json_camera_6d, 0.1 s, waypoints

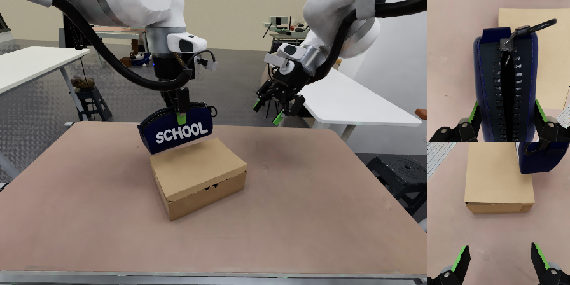R 158 -81 583, -57 78 24, -48 -56 67, 87. L -107 -73 526, 0 83 56, 54 47 -70, 72. Camera 484, 4 -78 -62
{"right": {"position": [0.158, -0.081, 0.583], "rotation": [-0.662, -0.271, -0.699, -0.484, -0.558, 0.674], "gripper": 0.087}, "left": {"position": [-0.107, -0.073, 0.526], "rotation": [0.844, -0.304, 0.442, 0.537, 0.472, -0.700], "gripper": 0.072}}

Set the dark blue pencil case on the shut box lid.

{"right": {"position": [0.158, -0.081, 0.584], "rotation": [-0.659, -0.283, -0.697, -0.476, -0.560, 0.678], "gripper": 0.087}, "left": {"position": [-0.052, -0.047, 0.489], "rotation": [0.874, -0.265, 0.408, 0.486, 0.469, -0.737], "gripper": 0.032}}
